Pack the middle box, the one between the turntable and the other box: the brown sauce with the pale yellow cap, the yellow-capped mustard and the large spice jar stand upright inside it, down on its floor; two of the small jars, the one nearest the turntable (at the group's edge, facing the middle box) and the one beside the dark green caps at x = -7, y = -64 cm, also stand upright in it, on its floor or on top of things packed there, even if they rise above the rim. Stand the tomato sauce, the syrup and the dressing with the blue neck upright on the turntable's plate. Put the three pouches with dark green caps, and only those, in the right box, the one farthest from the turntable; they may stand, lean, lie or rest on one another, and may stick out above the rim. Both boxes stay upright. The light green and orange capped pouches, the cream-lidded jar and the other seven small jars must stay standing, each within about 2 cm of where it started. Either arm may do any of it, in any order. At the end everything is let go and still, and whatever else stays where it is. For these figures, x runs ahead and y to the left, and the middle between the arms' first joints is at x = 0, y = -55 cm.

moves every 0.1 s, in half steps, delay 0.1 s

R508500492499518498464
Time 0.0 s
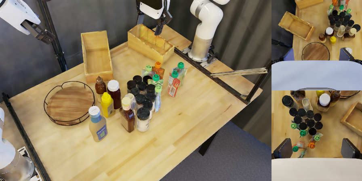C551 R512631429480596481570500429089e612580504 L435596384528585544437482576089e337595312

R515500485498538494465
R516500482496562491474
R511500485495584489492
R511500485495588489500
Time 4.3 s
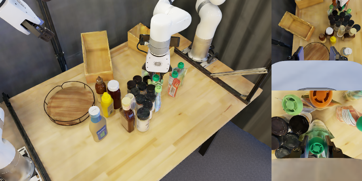C551 R524686417500600500400500510030e591578487 L435596384528585544437482576054e337595313

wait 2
R500488500 L508500508
R503474501 L514500518
R505440502 L525502533488472498500
R509414507 L533502542479444496500
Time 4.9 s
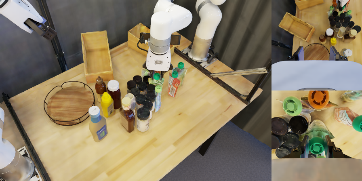C551 R525683418502600501400502510030e594578488 L437596386527586543433484573054e340593313

R500380500 L535504542475434498500
R494362496 L532502534474430496500
R488354497 L528504531474430496500
R488358503 L528508530472430495500
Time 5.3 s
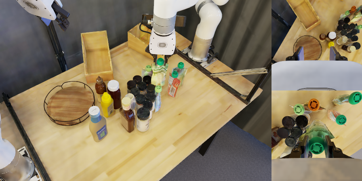C551 R527660419502600502400502509030e603578489 L442597393511593535405499532054e358582315

R482380534 L528512530472428495500
R477402559 L527514532474428496500
R472434599497490503490 L527524534474428496500
R472456623496478502490 L528532536472428495500
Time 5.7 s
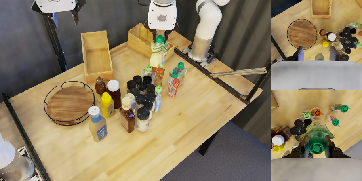C551 R524638429501600501400501506030e607579491 L447600398501598518403505477054e377577322

R472480640500470500490 L531554541474438496500
R470492641500462500490 L533574547479446496500
R475498641498454501490 L528596540488470498500
R475500641498450501490 L522608536496492502500
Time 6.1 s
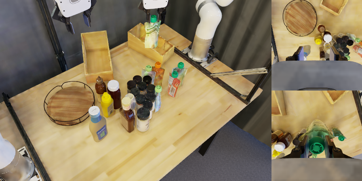C551 R518634457501600501403501476030e614580494 L454612407501600502422502438054e388576330

R475502641497450499490 L517616521
R474504639497450499490 L513620516
R474512639498456501490 L508622509
R475520636498460501490 L504622505
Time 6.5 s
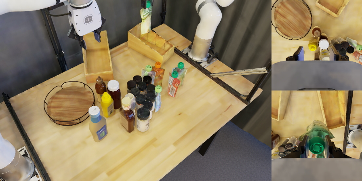C551 R513634486500600501421501438030e616581498 L459635413502600502423502436054e389577331

R478538633499472498490 L501622502
R478554629499484498490 L500622500
R485576604499494498490 L499608498
R489588583 L496594495
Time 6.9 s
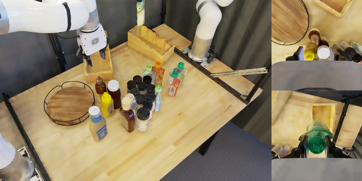C551 R507643513499600501436500424030e613580500 L460658414501600501423502436054e391577332

R498574546 L497564497
R503552523 L496542495
R501524508 L499518498
R503508503 L499508498
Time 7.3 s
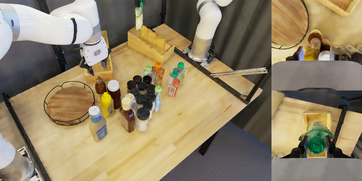C551 R506655522500600501435501424030e610579500 L460670414501600501423501436054e393577334

hold
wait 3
R500514504 L500508500
R499528507 L500516500
R502562506 L497538497
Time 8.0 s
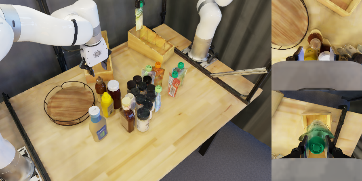C551 R506657522500600501435500424030e609579500 L460671414501600501423501436054e394577334

R503588503 L497552497
R510596498 L493556494
R510590498 L497550497
R508572499 L497540497
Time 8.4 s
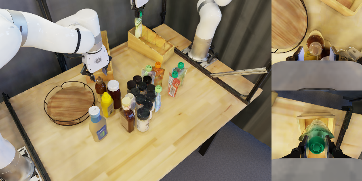C551 R505673523499600501435500424030e606579500 L460680414501600501423501436054e396578336

R508558499 L497534497
R503536501 L499522498
R504524500 L499514498
R503512501 L500506500
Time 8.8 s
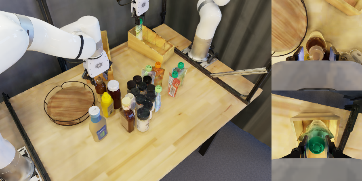C551 R506683523500600501435501424030e603578500 L460686414501600500423501436054e397578337

R503506501
hold
hold
hold
R500500500498500501524 L500500500499498503460
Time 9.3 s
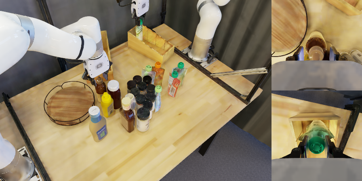C551 R507684523500600501435501424030e602578500 L460687414501600500423501436054e398578338

R500500500498500501524 L500500500499498503460
R500500500500500500519 L501498502500500500471
R500500500500500500506 L500498500500500500485
L500498500500500500485
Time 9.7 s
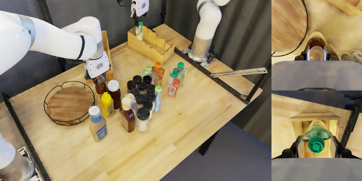C551 R507684523500600500435500424052e602578500 L460687414500600500423500436029e398579338

L500500500500500500485
hold
R500484500 L500490500
R500468500 L500482500
R497440497 L499462507
R498422494 L494446511
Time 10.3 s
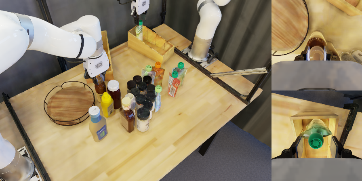C551 R507680523501600500435501424053e605579500 L459685413499600499423499436029e397578337

R509432470 L495422515
R524454444 L497408514
R549480410500504500500 L496412510
R562492389500510500500 L490424507
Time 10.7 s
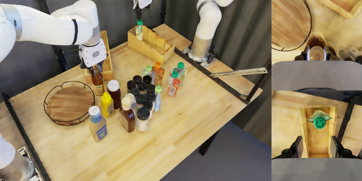C551 R511669514501600500433500426053e614581500 L458670415499600499423498436029e393577334

R569498380500514500500 L472452501
R567498381501518502500 L456474499
R568500382503520501500 L429492491
R570500383503522501500 L413498489
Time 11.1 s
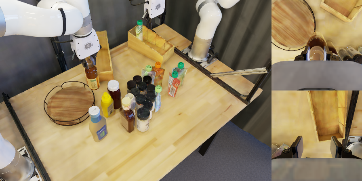C551 R525668490501600499422500437053e629586500 L450661414499600500423499436029e387577330

R568500384503518501500 L399500486
R567502385503516501500 L392502485
R567508387503510501500 L390508486
R567512387503504501500 L392514485
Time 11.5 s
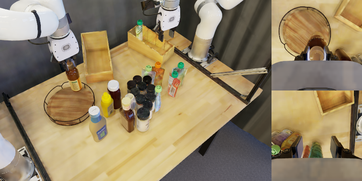C551 R539668464501600498413500450053e638592501 L429662412499600500423499437029e376577322

R562520396 L407522485
R557526404 L423526487
R541526437 L452524490
R524522464 L474520494
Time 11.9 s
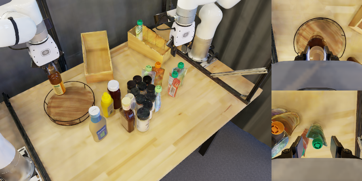C551 R551672444500600499412500452053e639593503 L411666410499600500423500436029e368579315

R511512485 L490510498
R506504498 L496504500
hold
hold
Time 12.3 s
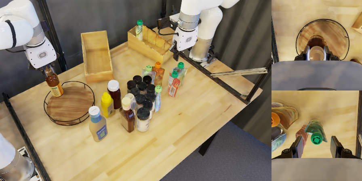C551 R554674440501600499413500451053e638592503 L409668409500600500423500436029e367579314

hold
R504508494 L496508500
R507516486 L491516499
R508536488 L490532498
R508550492 L495544498
R507550501 L496544495
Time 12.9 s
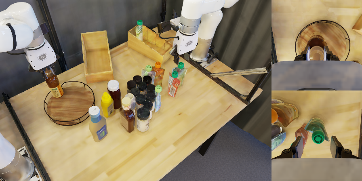C551 R554679438500600499413499451053e636591503 L408672410500600501423501436029e368579314

R503542503 L498538494
R503528503 L499524498
R503518503 L498516496
R502508499 L500506500
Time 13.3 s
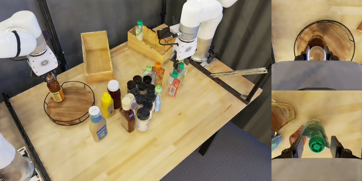C551 R555686438500600499413500451053e634590502 L408679409500600500423500436029e369579316

hold
hold
hold
hold
R500500500500500500460 L500500500500500500540
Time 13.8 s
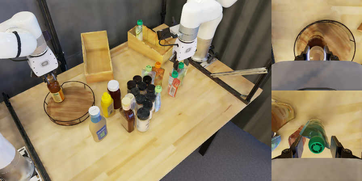C551 R555687438500600499413500451053e634589502 L408679409500600500423500436029e369578316

R500500500500500500460 L500500500500500500540
R500500500500500500471 L500500500500500500539
R500500500500500500484 L499502498500500500520
R500500500500500500484 L499502498500500500507
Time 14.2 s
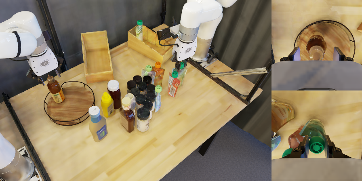C551 R555687438500600499413500451030e634589502 L408679409500600500423500436071e369578316

R500500500500500500484
hold
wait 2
R501488502 L500482500
R501478502 L500464500
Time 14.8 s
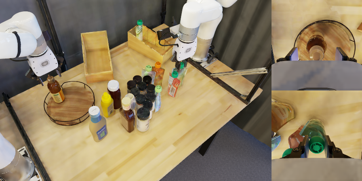C551 R555687438501600500413501451030e635590502 L407679409500600499423499436075e369579316

R501448508 L516436506
R506428519 L530420505
R497412540 L577426507504510498500
R493406560 L613442505502518499500
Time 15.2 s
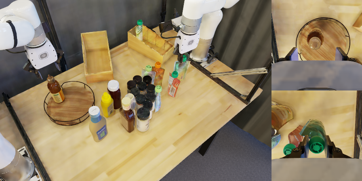C551 R557676443502600501413502451030e640594505 L412667409500600499423499436075e368579315

R482420586 L633468500501534502500
R477436605 L640482504503546501500
R469456617 L643498500501546502500
R460468617 L643506500501542502500
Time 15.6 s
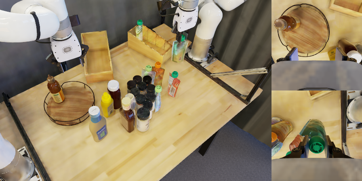C551 R554662463501600501414501450030e647601507 L440660408500600500409500459075e377577324

R451482616 L639526500501526502500
R444490615 L634542500500512500500
R441498601 L603570498
R439504587 L576588500
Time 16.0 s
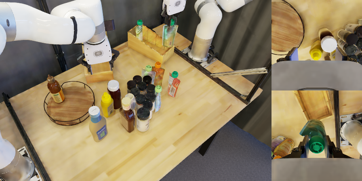C551 R543659487500600501413500450030e647600504 L467666408501600501403501474075e393577333

R456506560 L536576498
R474506535 L514554496
R487502516 L504524498
R496500506 L499510498
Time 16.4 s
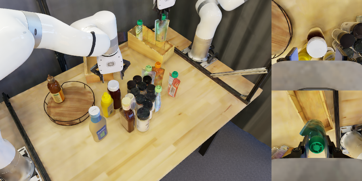C551 R535660498501600500413500451030e640594502 L475679409500600500403500475075e402579338

hold
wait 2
R489502511 L502508499
R482504519 L502516499
R462518538500500500490 L501532497
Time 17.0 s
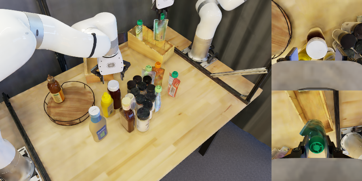C551 R533660499500600500413500451030e638592502 L475680409500600501403500475075e403580338

R445530554 L499542498
R449556550 L497540497
R454572541 L497532497
R480578524 L499520498
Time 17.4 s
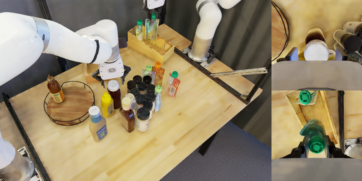C551 R522667509498600500413499450030e628586501 L475687409500600500403500475075e405580339

R496576510 L497514497
R503562503 L499508498
R506552500 L500504500
R504534500
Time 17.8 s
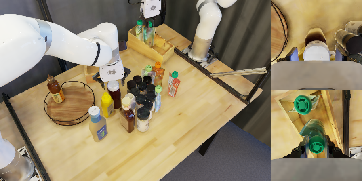C551 R520681511499600500413499451030e621583501 L475689408500600500403500475075e406581340

R504522500
R500508500
hold
hold
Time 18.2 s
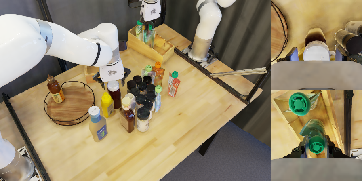C551 R520685511500600500413500451030e619582501 L475689408500600500403500475075e406581340

hold
R500500500500500500540 L500500500500500500460
R500500500500500500540 L500500500500500500460
R500500500500500500540 L500500500500500500471
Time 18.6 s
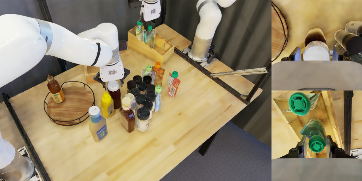C551 R520685511500600500413500451046e619582501 L475689408500600500403500475057e406581340

R500500500500500500522 L497500499500500500486
R500500500500500500509 L497500499500500500486
R500500500 L500500500500500500486
hold
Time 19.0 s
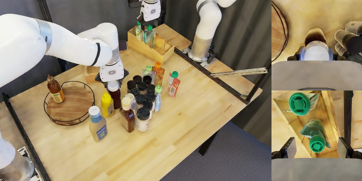C551 R520685511500600500413500451077e619582501 L475689408500600500403500475050e406581340

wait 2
R500484500 L500490500
R500466500 L500482500
R496446484 L508456508
R493438468 L513436514
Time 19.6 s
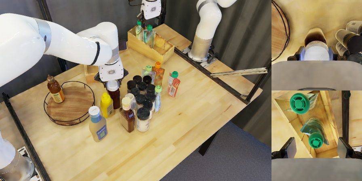C551 R521680511501600499413501451077e621583501 L475688408499600499403499475050e405580339

R488446425502504504500 L515408515
R485458387502510504500 L511392511
R487476367501524502500 L511376511
R487486362501540502500 L509370507
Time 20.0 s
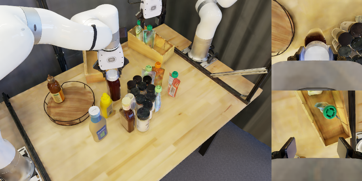C551 R519671493500600499408499460077e622583500 L475670409498600499403498475050e402579338

R488498359502552499500 L509376507
R488500358502562499500 L509386507
R490502359502568499500 L490414507
R490500359502572499500 L475434508
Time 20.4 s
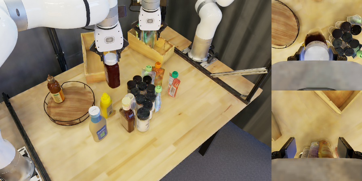C551 R516670464499600499400499507077e615581496 L476648409499600499403499475050e399578336

R489502357501572497500 L440460508502492499490
R489502355500572500500 L419474508502486499490
R490502352500564500500 L394496506499476498490
R492500352499554498500 L385512505499470498490
